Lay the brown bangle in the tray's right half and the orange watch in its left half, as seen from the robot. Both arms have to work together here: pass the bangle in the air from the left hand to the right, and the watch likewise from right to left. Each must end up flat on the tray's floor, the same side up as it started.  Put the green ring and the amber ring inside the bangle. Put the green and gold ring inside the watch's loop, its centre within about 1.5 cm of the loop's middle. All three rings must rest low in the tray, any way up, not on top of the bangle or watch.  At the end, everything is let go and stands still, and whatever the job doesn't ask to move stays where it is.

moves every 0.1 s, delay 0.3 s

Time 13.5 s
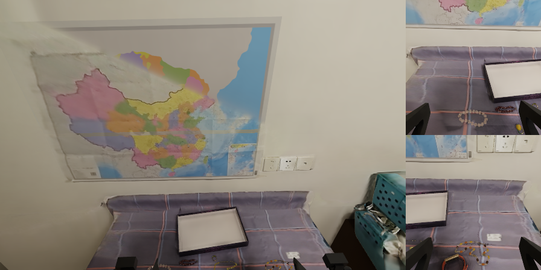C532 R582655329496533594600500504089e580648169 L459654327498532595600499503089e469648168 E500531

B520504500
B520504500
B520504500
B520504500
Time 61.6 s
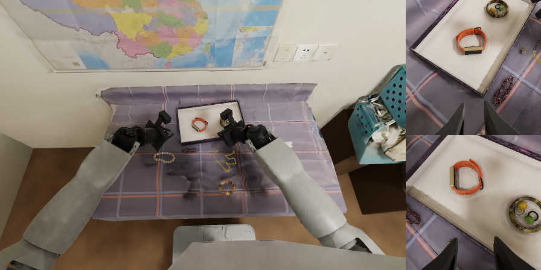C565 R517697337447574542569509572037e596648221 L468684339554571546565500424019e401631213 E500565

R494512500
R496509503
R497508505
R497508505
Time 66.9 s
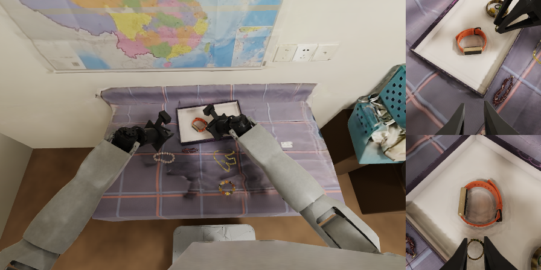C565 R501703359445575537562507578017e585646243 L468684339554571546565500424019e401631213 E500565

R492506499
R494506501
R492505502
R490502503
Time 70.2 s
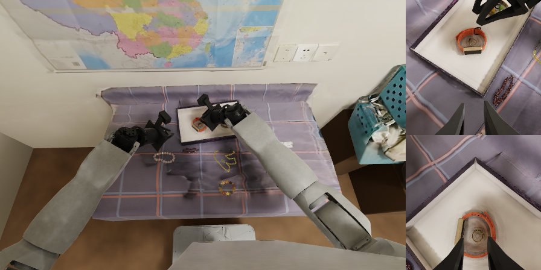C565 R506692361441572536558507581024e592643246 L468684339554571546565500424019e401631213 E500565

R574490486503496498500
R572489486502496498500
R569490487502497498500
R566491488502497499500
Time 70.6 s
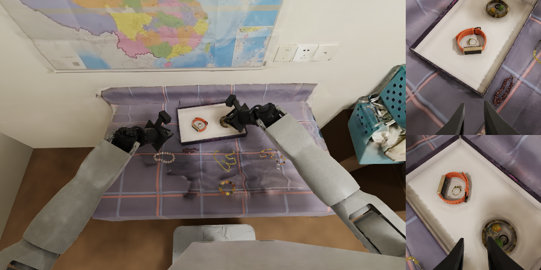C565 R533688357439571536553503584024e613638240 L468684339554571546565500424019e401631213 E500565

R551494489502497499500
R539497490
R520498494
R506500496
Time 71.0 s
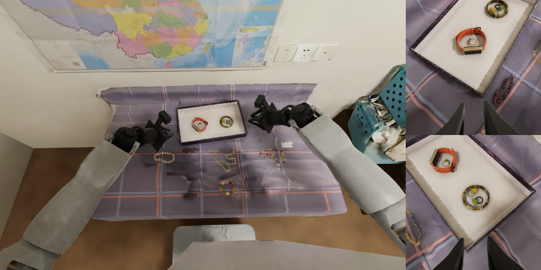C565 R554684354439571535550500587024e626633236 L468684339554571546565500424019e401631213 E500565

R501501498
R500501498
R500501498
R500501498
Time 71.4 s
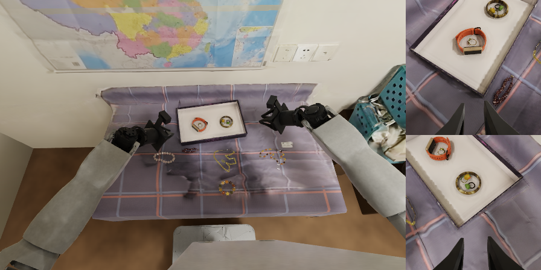C565 R559683354439571536550499587024e631631234 L468684339554571546565500424019e401631213 E500565

hold
hold
hold
hold
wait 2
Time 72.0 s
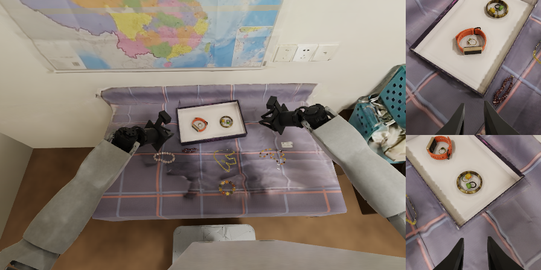C565 R559684353439571535550500587024e631631233 L468684339554571546565500424019e401631213 E500565

hold
hold
hold
hold
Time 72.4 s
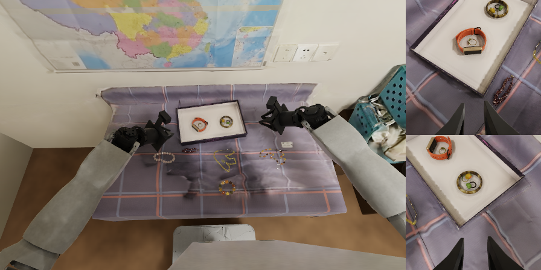C565 R559684353439571535550500587024e631631233 L468684339554571546565500424019e401631213 E500565

hold
hold
hold
hold
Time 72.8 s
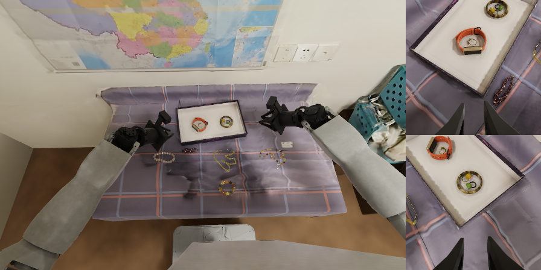C565 R559684353439571535550500587024e631631233 L468684339554571546565500424019e401631213 E500565

done
